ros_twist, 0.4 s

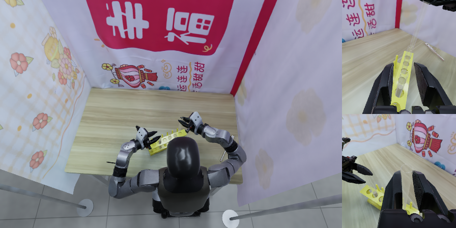R 291 -8 261, 60 77 -22, 78 -62 -6, 14. L 248 113 191, 54 -81 -25, -80 -58 15, 29. Camera -178 47 1137, 50 -1 -87, -3 -100 -1

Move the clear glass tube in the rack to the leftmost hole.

right_twist: {linear: {x: -0.004, y: 0.012, z: -0.034}, angular: {x: -0.09, y: -0.01, z: 0.02}}
right_gripper: {position: 0.000}
left_twist: {linear: {x: -0.025, y: 0.003, z: -0.015}, angular: {x: 0.18, y: -0.04, z: -0.06}}
left_gripper: {position: 0.030}
